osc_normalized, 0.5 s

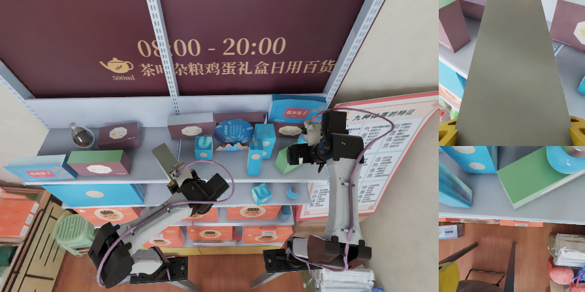R 273 -295 565, 45 0 -89, 1 -100 0, 94. L 267 148 475, 75 48 -45, 55 -84 2, 53. Camera -124 15 1244, 56 -2 -83, -7 -100 -2

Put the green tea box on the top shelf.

[0.000, 0.000, 0.000, 0.000, 0.000, 0.000, -1.00, 0.321, 0.092, -0.012, -0.002, 0.004, 0.216, 0.22]
